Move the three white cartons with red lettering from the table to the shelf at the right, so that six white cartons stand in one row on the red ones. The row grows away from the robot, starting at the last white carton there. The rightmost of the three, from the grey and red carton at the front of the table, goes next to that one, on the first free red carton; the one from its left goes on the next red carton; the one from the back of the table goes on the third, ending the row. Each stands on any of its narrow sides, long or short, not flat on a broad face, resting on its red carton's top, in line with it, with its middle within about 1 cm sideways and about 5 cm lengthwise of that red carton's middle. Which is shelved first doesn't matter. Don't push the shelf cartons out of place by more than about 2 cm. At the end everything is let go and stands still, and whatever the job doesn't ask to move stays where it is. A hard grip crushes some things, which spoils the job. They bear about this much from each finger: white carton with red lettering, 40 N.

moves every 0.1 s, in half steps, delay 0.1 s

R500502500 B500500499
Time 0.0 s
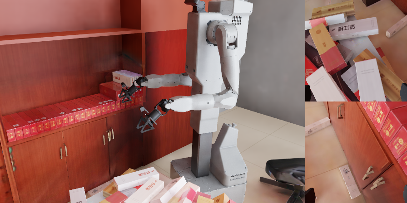C521 R437688759424563482469489594090e584656797 L481686618428560466471518594089e622656673 E500562

R500502500 L504500493
R503512503 L508506494494502498500
R507524504 L511514497492504498500
R520550508 L515520498489506496500
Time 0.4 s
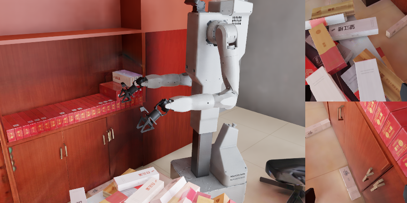C521 R437689759423562482469489594090e584656797 L481686618427560466472519594089e623656672 E500562

R529570513 L522532496487508494500
R526556512499500496500 L520528496489506495500
R526554512 L518526495489506495500
R524558510 L518526497487508494500
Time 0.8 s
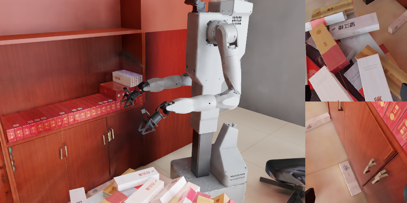C521 R442700762424563482468489594090e588656798 L483691619428560466477526594089e626655670 E500562

R528566511 L519532500485510493500
R520548508499502496500 L519524493491506495500
R525552508 L519524493491506495500
R523556507 L517524499487508496500
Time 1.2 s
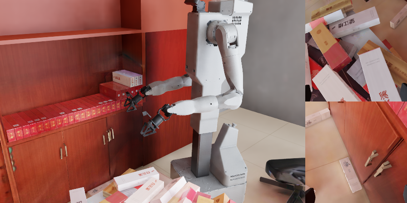C521 R447710763425563481468489594090e591656799 L485695620428560466483533593089e629655667 E500562

R526566510 L519530500485510493500
R522552509 L520528498489506495500
R526556510499500496500 L519524493489506495500
R526560510 L518526497487508494500
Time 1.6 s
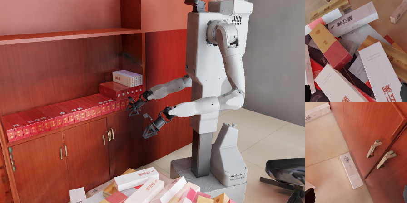C521 R450720765425563481468490594090e593656799 L488700621427560466489539592089e632654665 E500562

R526566512499502497500 L520530498485510493500
R522554509 L518524495489506496500
R525554508 L518524495489506496500
R525558508 L520528498487508494500
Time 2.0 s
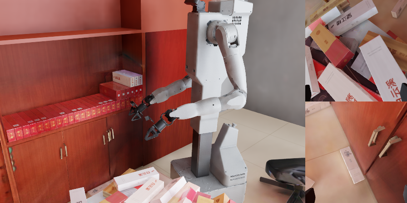C521 R455732768425564481468491594090e594656799 L490705622427559465495546589089e635653662 E500562

R526566510498500499500 L521532498485510493500
R522554509 L519524493489508495500
R519550506 L519524493489508495500
R517552505496500499500 L518524497487508496500
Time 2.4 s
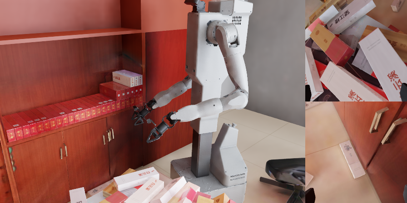C521 R461743770425564481468491594090e595656799 L493710622427559465502553585089e637652659 E500562

R526568510 L520530498487510496500
R520552508 L518524497491506495500
R513546504 L518524495489506495500
R511548504 L518526497487508496500
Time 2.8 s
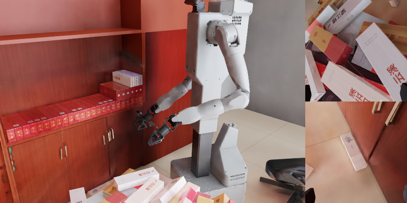C521 R467755773427565480468493595090e594656798 L495714624427559465508558581089e638651657 E500562

R515562505499502497500 L520530498485510493500
R513546504 L518524495489508495500
R514546502 L516520495489508496500
R513550504 L516524497487508496500
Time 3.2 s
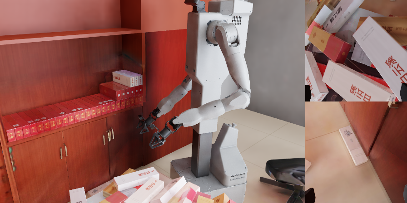C521 R472766776427566481469493595090e590656796 L498719625427559465515563576089e639650655 E500562

R517564507 L520530496485508493500
R511546504 L515522498491506495500
R510546501497500497500 L514518496490508497500
R512552502 L514522496487510496500
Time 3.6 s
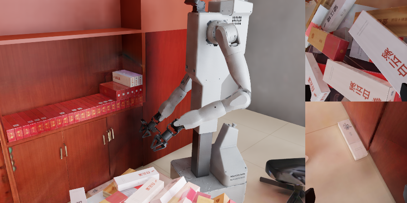C521 R476777778427566481469494595090e584656794 L501724626427559465521568571089e640650654 E500562

R513562506 L519530491485510495500
R506542502 L514522494489506496500
R499532496 L514520496489506496500
R495522494 L509510497492504498500
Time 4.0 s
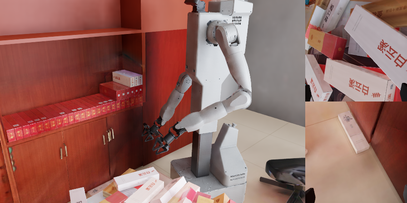C521 R481787781428567481469495595090e574656791 L504729626427558465526572565089e641649653 E500562

R503540499 L511518497491506495500
R508554502498500499500 L514524496489510495500
R508550500 L513522492489508496500
R511560504 L517530493489508496500
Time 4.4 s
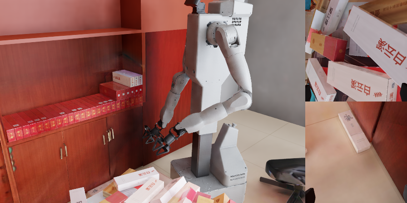C521 R484795781427565480469495595090e560656786 L505731626426557465531575558089e642651650 E500562

R507558504499502497500 L520538502489508495500
R509552505498500499500 L513530504492508498500
R513558506 L516532497490506497500
R513548506 L512524495490506497500
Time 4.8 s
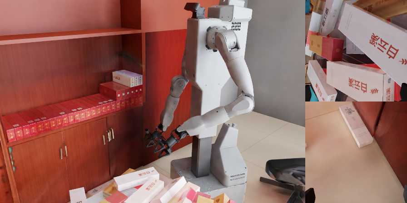C521 R485803781428566479469496595090e558663785 L507736627426557465535578552089e645656647 E500562

R520560508 L514528496489508496500
R526566512499502496500 L517534499489508495500
R516554509499502497500 L513528500490506497500
R518560510 L515530498490506497500
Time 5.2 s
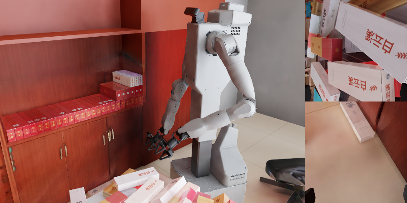C521 R489811782428566478469497595090e560671786 L509739627426557465539580546089e648662643 E500562

R513548506 L511522499492506498500
R514558509 L513526500490508497500
R524566512499500497500 L516532497489508495500
R517554507498500499500 L511526497492506498500
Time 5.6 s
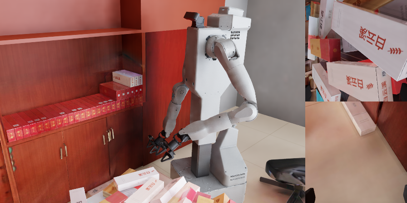C521 R493820783428566478469498595090e561679787 L511742628426557465543581540089e650667639 E500562

R518562510 L511528497492506498500
R513550510 L511522499492504498500
R515560511 L511524499492506498500
R522566515499502496500 L513528500490508497500
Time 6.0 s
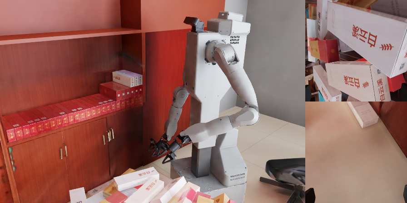C521 R497829785428566478469499595090e563688787 L513745628425556465545582535089e652672635 E500562

R515554513498502499500 L511524499492506498500
R515556513 L509524497494504498500
R512544510 L507516498
R510546507 L507516498494504498500
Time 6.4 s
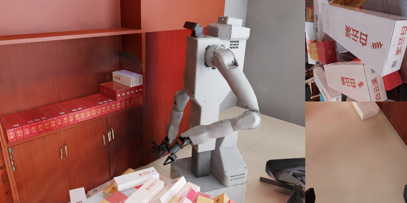C521 R501837787429566477469499595090e565696788 L514749629425556465548582531089e654677632 E500562

R508544509 L508518496493504496500e512534495
R512546510 L506514495494504498500e513534498
R512540510 L506518500
R506532508499500497500 L505516504498502499500
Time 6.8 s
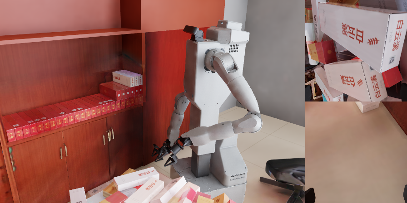C521 R504845788429566477469500595090e567702789 L515750628426557465550582527089e656681630 E500562

R501524504 L505512504
R496520505 L505508497
R496518507 L503506497496502501500
R500520506 L505508497e511518505
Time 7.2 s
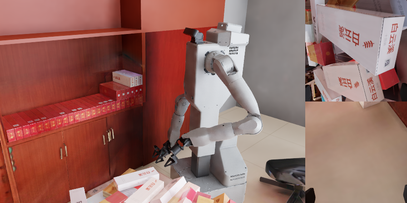C521 R505848788429566476469500595090e568706789 L516752630425557465550582527089e657684629 E500562

R502518507 L503506497e510518507
R501516504 L506508500
R499512504 L501506503498502499500
R497508503
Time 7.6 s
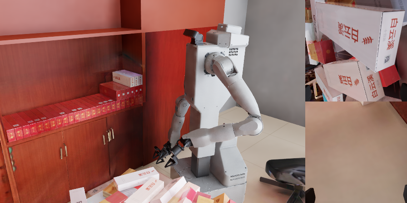C521 R506850789429566477469500595090e569708790 L516752628425556464550583525089e658686630 E500562

R493504502 Le505508506
R493504502 Le504508508
R487502500 L501504503
R487500500 L501504503
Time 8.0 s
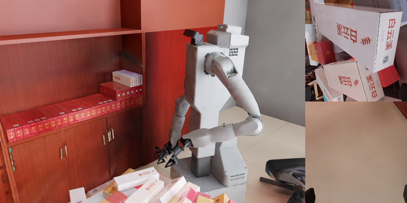C521 R509852790430567477469500595090e569709790 L516752629425556464551583524089e658686630 E500562

R489502501
R497504501
hold
hold
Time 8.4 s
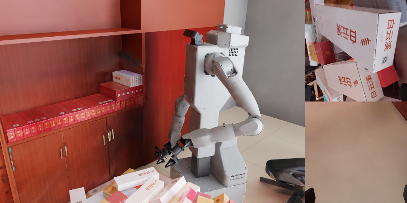C521 R508852790430567477469500595090e568709790 L517752629425556464551583524089e658687631 E500562

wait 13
L498504499
L498506499
Re522508505 L492516498
Re522508505 L489526496499500502500
Re522508505 L482540490499500504500e485528529
Re522508505 L474544488498500506500e478532531
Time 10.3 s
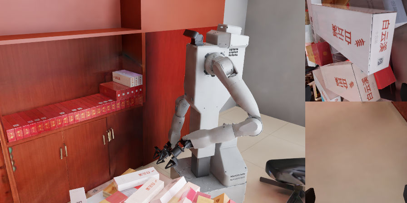C521 R507851790429567477469500595090e568709790 L516756629425556465551583524089e657688632 E500562

Re522508505 L473554494498500506500
Re522508505 L470554489498500506500
Re522508505 L467548485498500506500
Re522508505 L467542485498500506500
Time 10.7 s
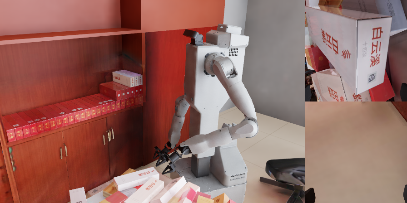C521 R507851790429567477469500595090e568709790 L512764627423553464548585522089e654693637 E500562

Re522508505 L466528487498500508500
Re522508505 L465520485496500507500
Re522508505 L465516485496500505500
Re522508505 L465514485498498506500
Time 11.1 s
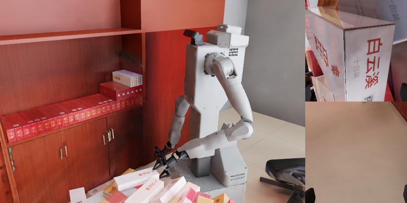C521 R507851790429567477469500595090e568709790 L506770625421549464544587521089e647697641 E500562

Re522508505 L464512482498498508500
Re522508505 L465512485498500506500
Re522508505 L465512485496500505500
Re522508505 L465510483496500507500
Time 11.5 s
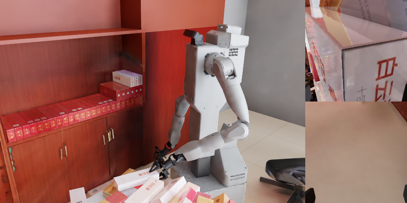C521 R507851790429567477469500595090e568709790 L500773622419545463541589520089e641699643 E500562

Re522508505 L471504487495500509494
Re522508505 L477498493497500510494
Re522508505 L490486497495500511487
Re522508505 L498478499493500515487
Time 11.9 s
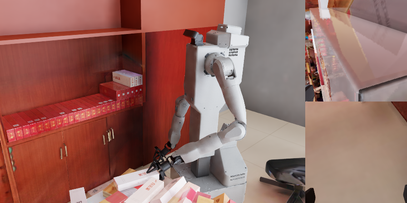C521 R507851790429567477469500595090e568709790 L495772620417540462536592517083e637701644 E500562

Re522508505 L501472498493500517487
Re522508505 L501466498493498515487
Re522508505 L500468500494500513487
Re522508505 L497466501494500513487
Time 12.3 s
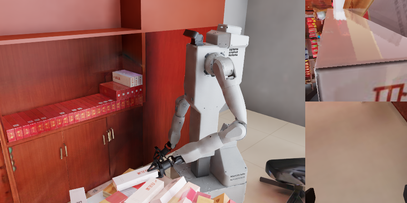C521 R507851790429567477469500595090e568709790 L495767621413529461526596513059e638701645 E500562

Re522508505 L498472499495500511487
Re522508505 L497476497495500509487
Re522508505 L499488497498500506487
Re522508505 L499492497499500504487
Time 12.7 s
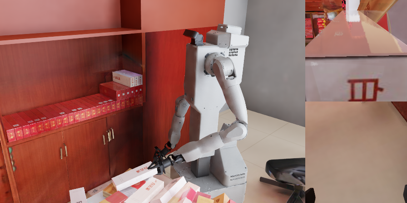C521 R507851790429567477469500595090e568709790 L494762621411523460521597510045e640701646 E500562

Re522508505 L499492496499500504487
Re522508505 L499488496499498504494
Re522508505 L501476496497498503494
Re524508505 L501466498496500505494
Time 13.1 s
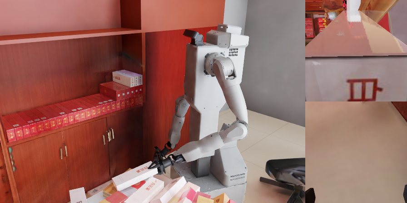C521 R507851790429567477469500595090e568709790 L495762621411523460520597510044e641701646 E500562

Re522508505 L501456498496500507504
Re522508505 L500450494496500507500
Re522508505 L500444494496500507500
Re522506505 L495436494495500509500
